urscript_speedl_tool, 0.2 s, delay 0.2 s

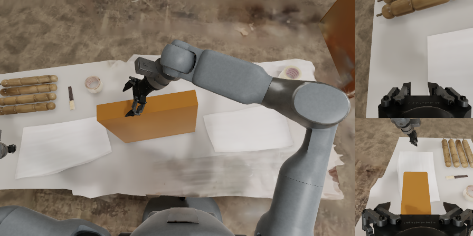R -207 704 309, -69 72 -13, -17 1 99, 101. L -860 1032 218, -43 87 25, 90 42 9, 33. Camera 1124, -2 94 34, 100 2 0

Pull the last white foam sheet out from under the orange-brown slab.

speedl(in_tool([-0.003, -0.003, 0.006, 0.02, 0.01, 0.02]), a=5) # right
rq_move(1) # right
speedl(in_tool([-0.008, 0.002, 0.007, -0.01, -0.02, -0.02]), a=5) # left
rq_move(170) # left
